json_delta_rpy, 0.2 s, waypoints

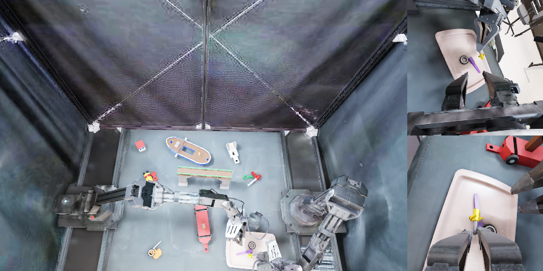R -195 -235 62, 17 58 -80, 94 16 31, 5. L -133 -171 73, -59 -40 -70, -80 38 46, 37. Camera -222 6 1251, 44 0 -90, 2 -100 1

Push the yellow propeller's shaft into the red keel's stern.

{"right": {"position": {"x": 4.8, "y": 10.1, "z": 15.0}, "rotation": {"roll": -0.5, "pitch": -0.4, "yaw": -0.3}, "grip": 0.00}, "left": {"position": {"x": 9.8, "y": 10.2, "z": 40.0}, "rotation": {"roll": 4.7, "pitch": 3.7, "yaw": 7.9}, "grip": 0.56}}
